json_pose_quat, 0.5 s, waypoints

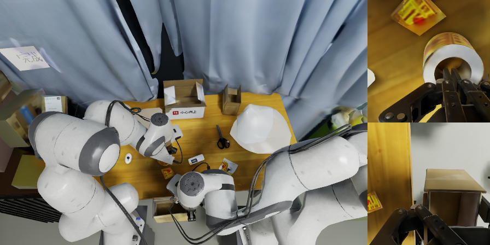R 51 7 157, 0 0 -100, -100 -9 0, 66. L 332 128 49, 0 1 -100, 35 94 1, 7. Camera -120 28 1127, 51 0 -86, 1 -100 0
{"right": {"position": [0.051, 0.007, 0.157], "rotation": [0.001, -0.739, 0.674, -0.001], "gripper": 0.066}, "left": {"position": [0.332, 0.128, 0.049], "rotation": [0.001, 0.179, 0.984, 0.003], "gripper": 0.007}}

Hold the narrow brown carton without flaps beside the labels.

{"right": {"position": [0.052, 0.006, 0.148], "rotation": [-0.001, -0.741, 0.671, 0.000]}, "left": {"position": [0.326, 0.126, 0.047], "rotation": [-0.002, 0.184, 0.983, 0.003]}}
